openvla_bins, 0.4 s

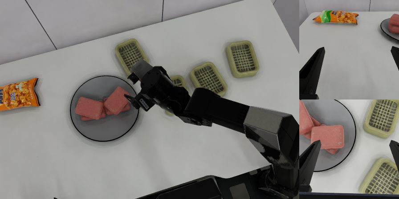R -28 -44 800, -55 -29 78, 67 -71 20, 96. L -290 283 737, -30 -89 33, 95 -29 7, 96. Camera 905, 0 -32 -95

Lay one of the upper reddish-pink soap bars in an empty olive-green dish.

93 150 155 124 134 114 255 128 128 128 128 128 128 255
